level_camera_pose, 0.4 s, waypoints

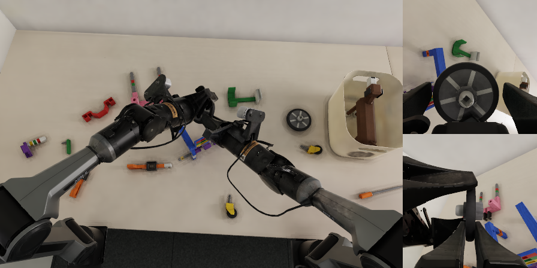R 19 661 304, -65 29 70, 62 73 28, 10. L -3 657 337, 51 69 51, 69 -68 23, 88. Camera 878, 0 93 37, 100 0 0
R505665326435529570562573528010 L499664334551569551569432523088

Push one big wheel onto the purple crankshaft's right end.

R511671326435531569566569531000
